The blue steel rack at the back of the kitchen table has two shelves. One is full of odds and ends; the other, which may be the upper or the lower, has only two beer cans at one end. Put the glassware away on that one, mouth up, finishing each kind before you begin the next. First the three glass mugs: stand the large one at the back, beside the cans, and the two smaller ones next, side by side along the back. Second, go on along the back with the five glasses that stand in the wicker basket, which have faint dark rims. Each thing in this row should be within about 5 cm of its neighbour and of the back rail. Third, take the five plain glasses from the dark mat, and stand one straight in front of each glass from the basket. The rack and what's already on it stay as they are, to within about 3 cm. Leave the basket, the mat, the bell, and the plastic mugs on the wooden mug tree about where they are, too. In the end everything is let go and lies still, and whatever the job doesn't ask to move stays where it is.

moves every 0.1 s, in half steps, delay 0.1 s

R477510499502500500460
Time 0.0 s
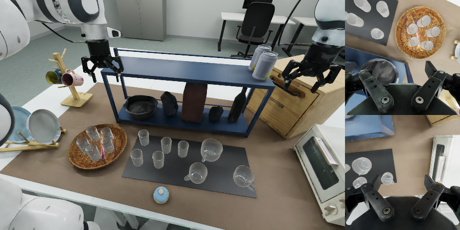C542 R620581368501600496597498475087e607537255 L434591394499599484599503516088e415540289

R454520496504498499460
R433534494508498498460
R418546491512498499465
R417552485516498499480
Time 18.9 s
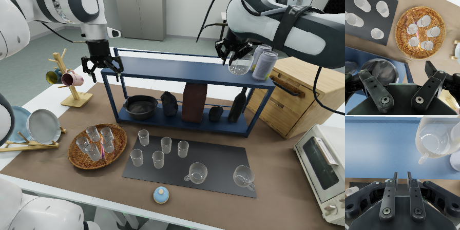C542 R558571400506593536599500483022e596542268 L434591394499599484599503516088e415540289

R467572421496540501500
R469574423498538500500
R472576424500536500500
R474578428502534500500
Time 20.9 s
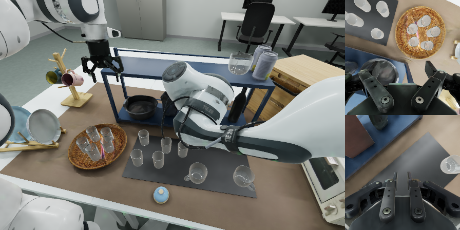C542 R537625360540587529562498422022e590539255 L434591394499599484599503516088e415540289

R491580428512522489500
R491580430512522489500
R492574436510520490500
R495560448509516492500
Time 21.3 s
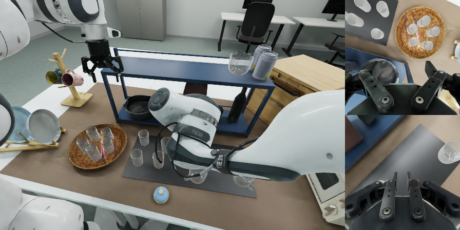C542 R534635351547583530554499416022e587540256 L434591394499599484599503516088e415540289

R496550454507512492500
R499542459505510495500
R500538463503508495500
R501534467503506495500
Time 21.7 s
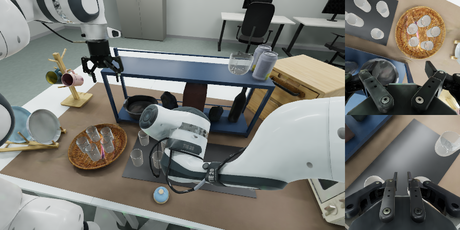C542 R532641346551581529550499413022e585541258 L434591394499599484599503516088e415540289

R504526472503506497500
R504524472
R504522472
R504522472503502497500
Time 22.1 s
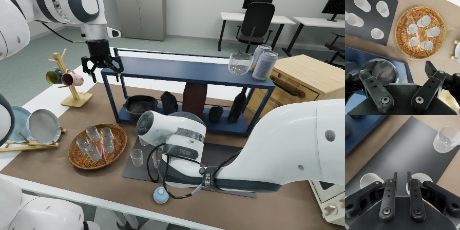C542 R532644345553580529549500413022e584542259 L434591394499599484599503516088e415540289

R502524471
R502522473
R505520476
R508514480
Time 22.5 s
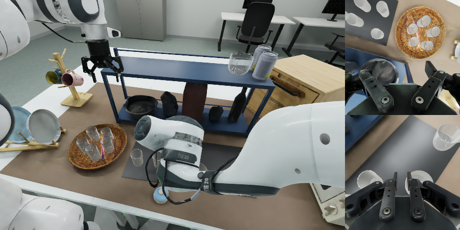C542 R531645343553579530549500413022e583542259 L434591394499599484599503516088e415540289

R510512481
R511510483
R511510483
R509508484
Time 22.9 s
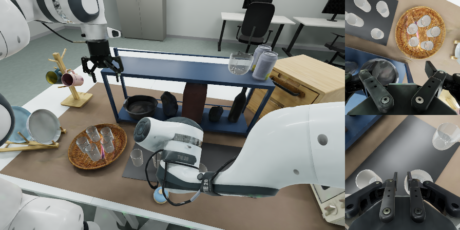C542 R531646342554579529548500412022e583542259 L434591394499599484599503516088e415540289

R506504489
R505498495
R504494499
R502494502
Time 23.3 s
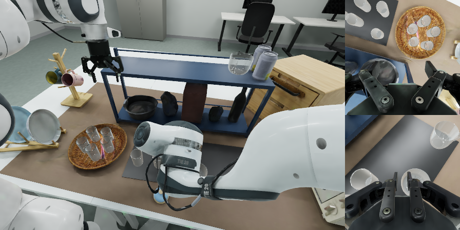C542 R532647341555579529548500412022e583542258 L434591394499599484599503516088e415540289

R500496502
hold
R496504501
R494506501
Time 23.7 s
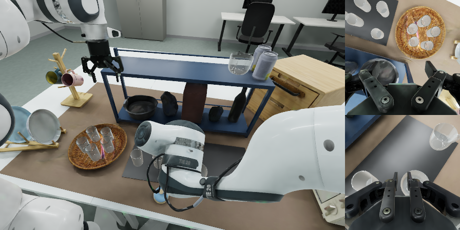C542 R532646341554578530548501412022e584541257 L434591394499599484599503516088e415540289

R496504501
R496504501
hold
hold
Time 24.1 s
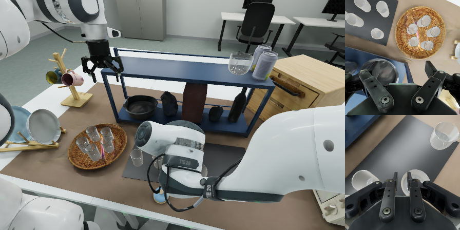C542 R532646341554579530548501412022e584541257 L434591394499599484599503516088e415540289

R498516500498502498512
R498528500498502498512
R498546500498502498510
R498556502
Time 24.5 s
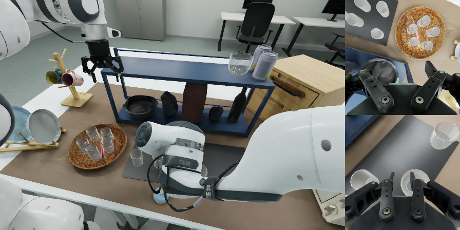C542 R532649340554579529548500412034e583542258 L434591394499599484599503516088e415540289

R497550503
R497544505
R495538505
R497534507
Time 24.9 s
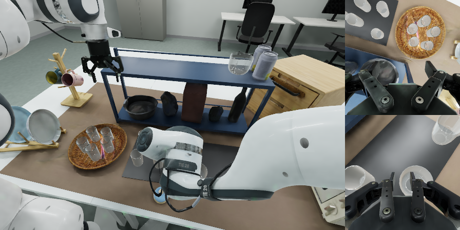C542 R532656340554579528548498412034e581543261 L434591394499599484599503516088e415540289

R497530507
R497526507
R497524507
R497518505
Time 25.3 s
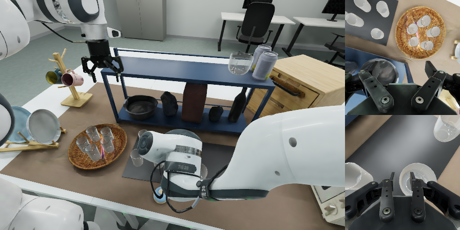C542 R532659340554579528548498412034e581544263 L434591394499599484599503516088e415540289

R497518505
R497520505
R497516507
R497514507
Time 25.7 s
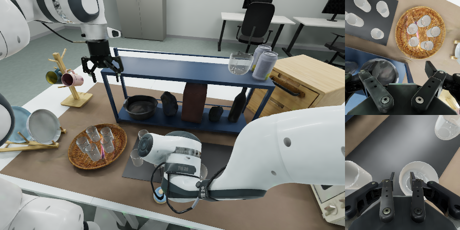C542 R532661340554579528548498412034e580544264 L434591394499599484599503516088e415540289

R497510507
R497506507
R497504505
R497504505
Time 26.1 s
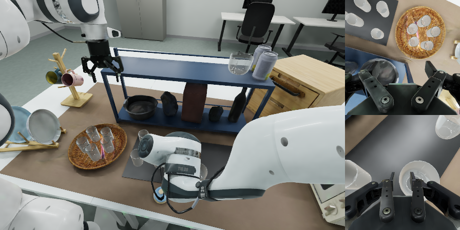C542 R532662340554579528548499412034e580545264 L434591394499599484599503516088e415540289

R497504505
R497504503
R497502503
R497500503
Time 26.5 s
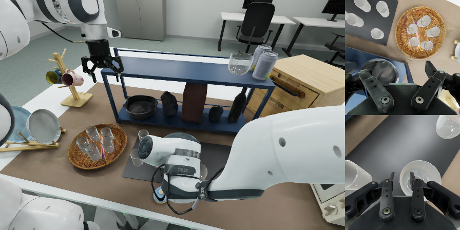C542 R532662340555579529547500412034e579545264 L434591394499599484599503516088e415540289

R497498503
R497498503
R497498503
hold
hold
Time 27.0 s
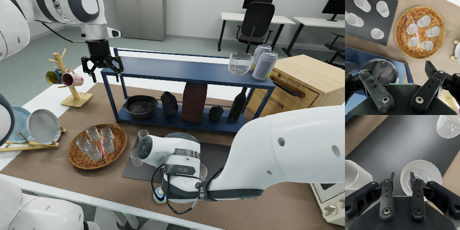C542 R532662341554579529547500412034e579545265 L434591394499599484599503516088e415540289

hold
hold
hold
R502498500500500500466
R502498498500498500466
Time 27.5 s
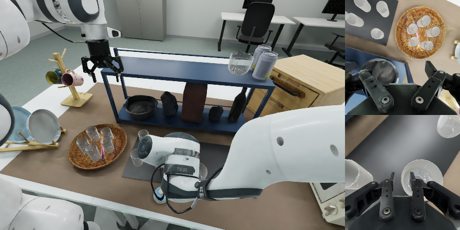C542 R532662341554579529547500412031e579545265 L434591394499599484599503516088e415540289

R502498500500498500469
R502498500500500500485
R502498498500500500493
R502498498500500500493
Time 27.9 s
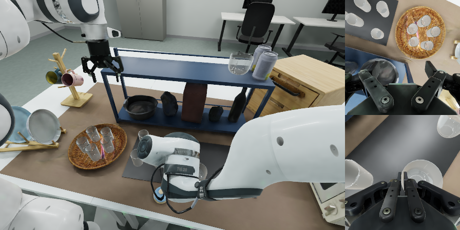C542 R532662341554579529547500412007e579545264 L434591394499599484599503516088e415540289

R502498498500500500493
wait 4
R502482498
R502466498
R502440498
R503418497
R505428495
R507448494
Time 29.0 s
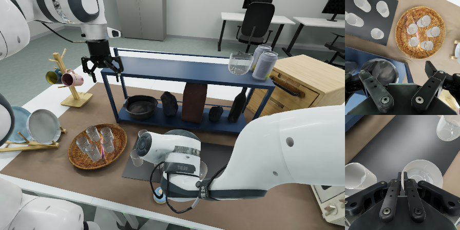C542 R531655342554579531548502412007e581544262 L434591394499599484599503516088e415540289

R507470492
R507486492
R507492492495500497493
R507492492495500497493
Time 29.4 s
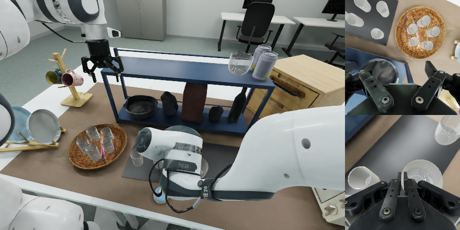C542 R531653341554579531548502412007e582543260 L434591394499599484599503516088e415540289

R505492495
R503492497
R502492500
R500494500
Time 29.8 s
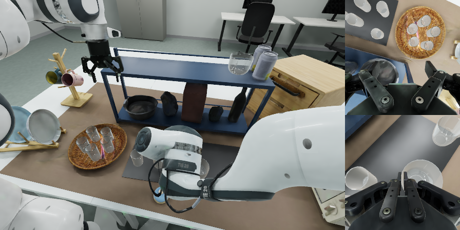C542 R532652341554578530548500412007e582542260 L434591394499599484599503516088e415540289

hold
hold
hold
hold
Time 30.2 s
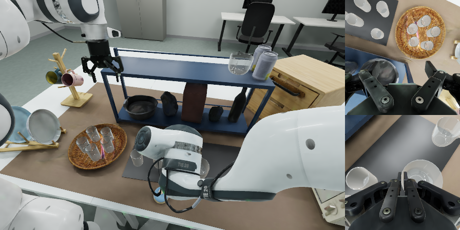C542 R532651341554579530548500412007e582542260 L434591394499599484599503516088e415540289

R503484514500498500493
R505468525500494500493
R510440545500486500493
R513420559500478500493
R516404566502468500493
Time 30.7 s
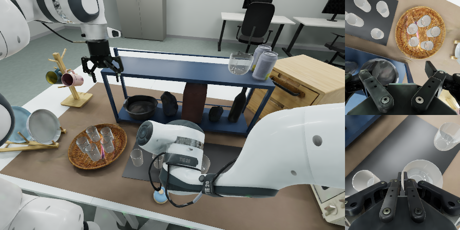C542 R533644346552579532554499416007e585541257 L434591394499599484599503516088e415540289

R517396572502462500493
R514396577504456501493
R513396579504452501493
R513394581504450501493
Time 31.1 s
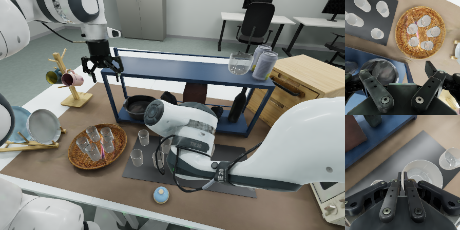C542 R535630355546580539567498426007e589539252 L434591394499599484599503516088e415540289

R513392581504448501493
R513388579506448501493
R511384579504448501493
R508380576504448501493
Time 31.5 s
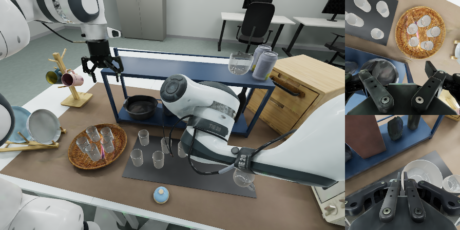C542 R538613366535579550583498444007e594537246 L434591394499599484599503516088e415540289

R506376574503448503493
R504374575503448503493
R504374577503448503493
R504386577503452503493
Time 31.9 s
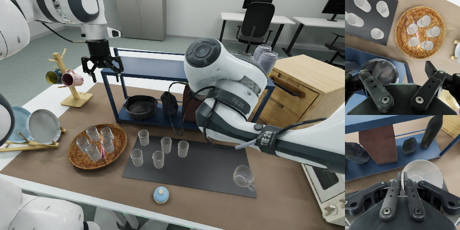C542 R540593376521579557594499467007e597536243 L434591394499599484599503516088e415540289

R503400579502456502493
R501418582502458502493
R500430586504460501493
R500444594504462501493
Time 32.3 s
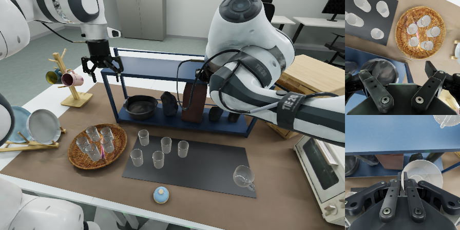C542 R543578384509580560599499487007e599536244 L434591394499599484599503516088e415540289

R499452602504464501493
R501462610505464503493
R502466616505466503493
R504474622504466501493
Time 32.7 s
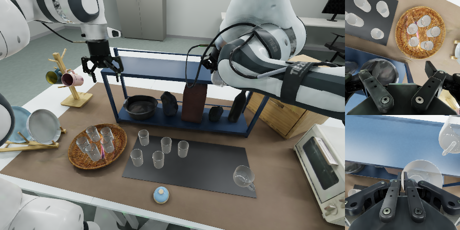C542 R545571395497580560600500505007e599537249 L434591394499599484599503516088e415540289

R506480625504468501493
R505488628504468501493
R505492630506470501493
R501498602506478501493
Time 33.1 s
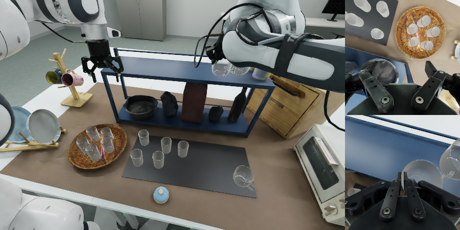C542 R547568408487580558598500522007e597539259 L434591394499599484599503516088e415540289

R500504596506482501493
R500508588504482501493
R500508576504486501493
R503514571504488501493
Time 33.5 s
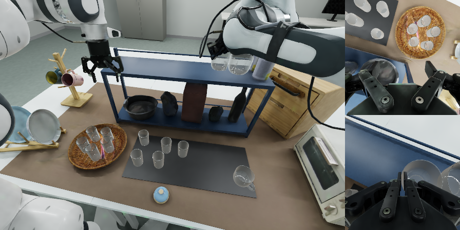C542 R548568418480579558595500532007e596542268 L434591394499599484599503516088e415540289

R503520561502490500493
R499522551502492500493
R497524544
R497526535
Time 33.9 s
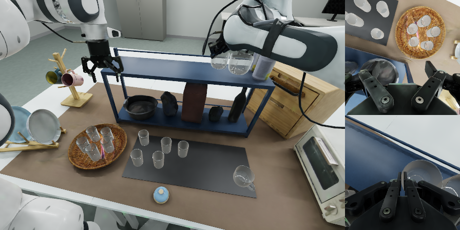C542 R549570423478579557593500536007e596544273 L434591394499599484599503516088e415540289

R496524531500498500493
R498524527
R497524525
R497524523
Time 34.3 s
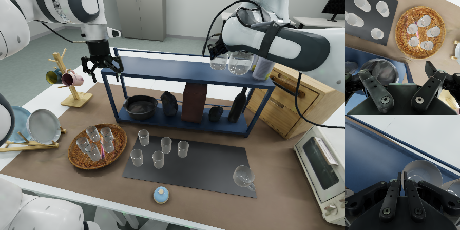C542 R549573424477580556593500538007e596545274 L434591394499599484599503516088e415540289

R496522521
R496518521
R498516519
R498512519
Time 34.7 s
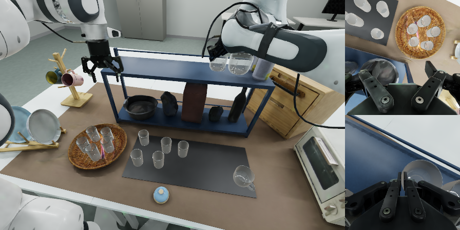C542 R549574425477580555593500538007e596546275 L434591394499599484599503516088e415540289

R498512519
R498512519
R498512519
R498510519
R499508515
R500504508
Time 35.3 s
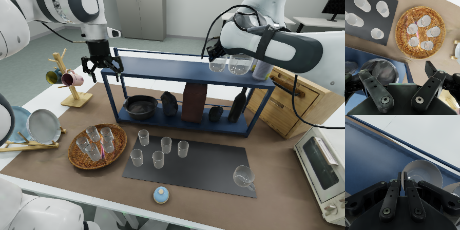C542 R549575427477579557593500538007e595546276 L434591394499599484599503516088e415540289

hold
hold
hold
R500502500500500500515
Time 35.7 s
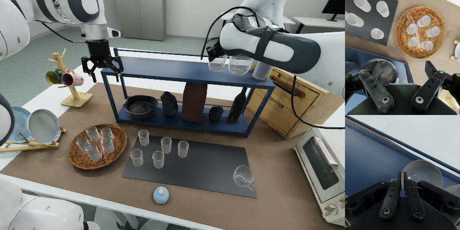C542 R549575427477579557593500538007e595546276 L434591394499599484599503516088e415540289

R500502500500500500515
R500502500500500500515
hold
hold
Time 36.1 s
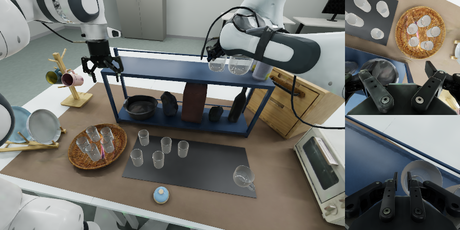C542 R549575427477579557593500538022e595546276 L434591394499599484599503516088e415540289

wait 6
R504486489
R508474480
R516454462498502500500
R523436444496504499500
R530444420491516498500
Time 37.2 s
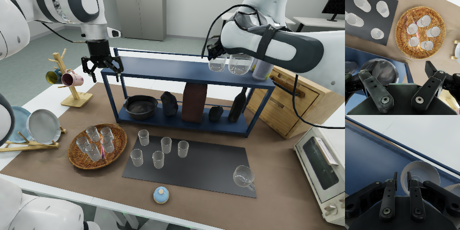C542 R550571426477578558593500537022e596545274 L434591394499599484599503516088e415540289

R534456403487528497500
R539486396485542495500
R537512394483550496500
R535534396483554496500
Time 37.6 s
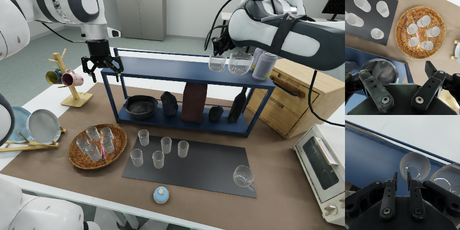C542 R554566414488581557598501519022e597541266 L434591394499599484599503516088e415540289

R536544402483556496500
R539552406485558497500
R542554407487560499500
R541558405489560498500
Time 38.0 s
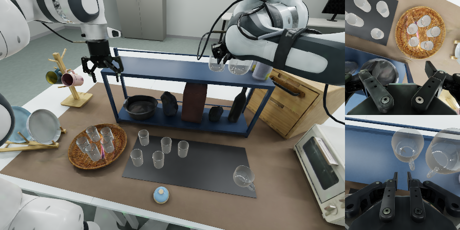C542 R557573404503585553600501492022e597539259 L434591394499599484599503516088e415540289

R541562403489560498500
R541566403491558498500
R541568405494558499500
R542570407498556498500
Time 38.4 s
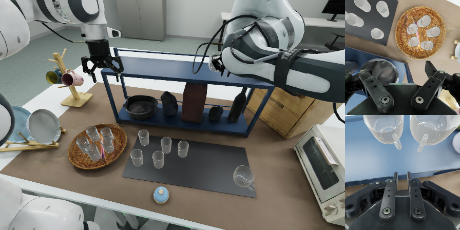C542 R560581395515587547595501468022e598538254 L434591394499599484599503516088e415540289

R542570409499554496500
R540570410499552496500
R540570412501550496500
R539570414503548495500
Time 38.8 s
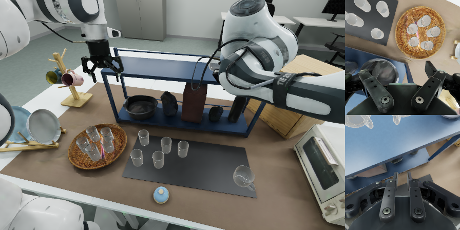C542 R564593385526587542584501446022e599537249 L434591394499599484599503516088e415540289

R541570416503548493500
R541570416503548493500
R542568417504548491500
R542566417506548491500
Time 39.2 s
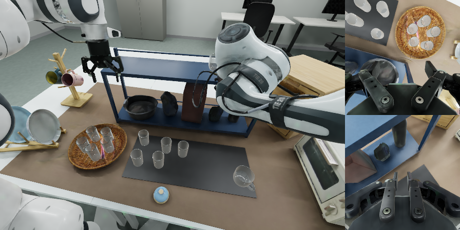C542 R568604376535587535570501428022e599536246 L434591394499599484599503516088e415540289

R542566419506546489500
R544564419506546489500
R544562421506548489500
R547560422507548486500
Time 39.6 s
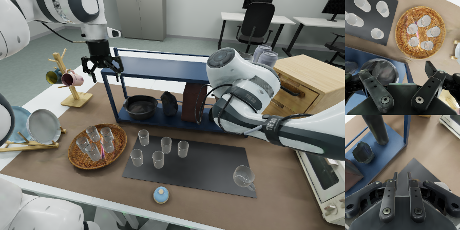C542 R571616366545585527552500415022e598536245 L434591394499599484599503516088e415540289

R547558422507548486500
R545558425507548484500
R546560427506548482500
R544560429504548483500
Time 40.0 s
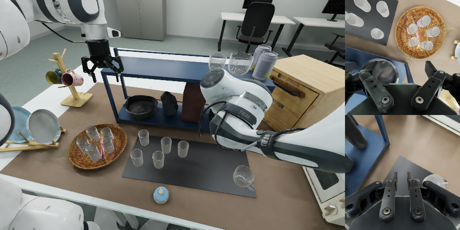C542 R577627356555582518531500405022e598536245 L434591394499599484599503516088e415540289

R543562434504546481500
R543560435504544481500
R538554441502540481500
R533540452503532485500
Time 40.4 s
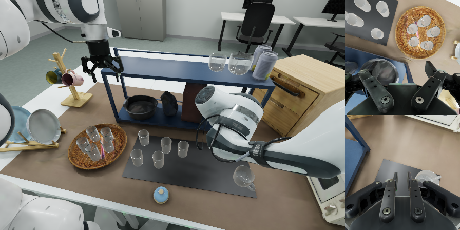C542 R581637347562578506510499401022e596537248 L434591394499599484599503516088e415540289

R528532459501528485500
R525524464501524487500
R522518467502520489500
R518514470500516492500
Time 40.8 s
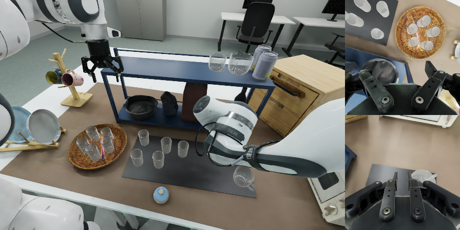C542 R584643342566575499499500400022e595537251 L434591394499599484599503516088e415540289

R515508474500512492500
R513504475500512492500
R513504475501510494500
R513504475499510494500
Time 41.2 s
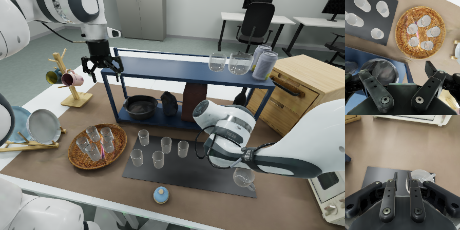C542 R585645340567574497495500400022e595538253 L434591394499599484599503516088e415540289

R513506475499508494500
R513506475499508494500
R510502479499508494500
R508498482499506496500
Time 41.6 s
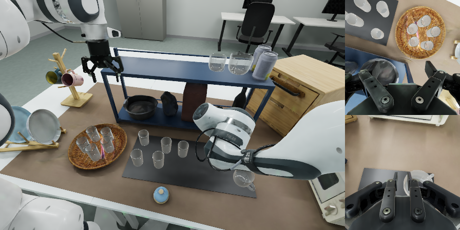C542 R587647339568573495493500400022e595538253 L434591394499599484599503516088e415540289

R505494487499506496500
R505492487499506496500
R505492487499506496500
R505492487499506496500
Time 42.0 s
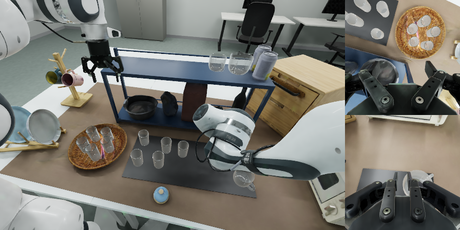C542 R587647338568573495493500400022e595538253 L434591394499599484599503516088e415540289

R504494489
R501494494
R499496496
R498496498
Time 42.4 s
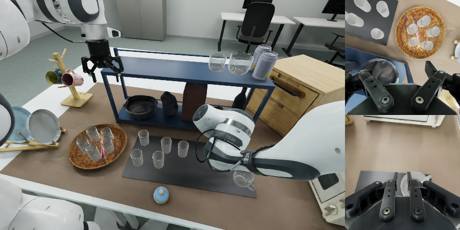C542 R588647337569572493491500400022e595538253 L434591394499599484599503516088e415540289

R498496500
R498496502
R498496502
R498496502
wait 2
